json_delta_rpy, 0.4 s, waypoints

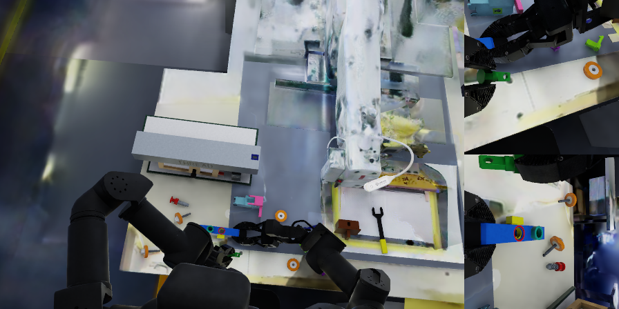R 318 -50 26, 3 89 -46, 100 -3 0, 26. L 232 -31 86, 29 -41 -86, -89 22 -40, 19. Camera 62 -41 1441, 37 2 -93, 9 -100 1

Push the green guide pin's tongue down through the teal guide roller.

{"right": {"grip": 0.18}, "left": {"position": {"x": 37.4, "y": 37.3, "z": 19.7}, "rotation": {"roll": 23.8, "pitch": -6.0, "yaw": -29.3}, "grip": 0.00}}
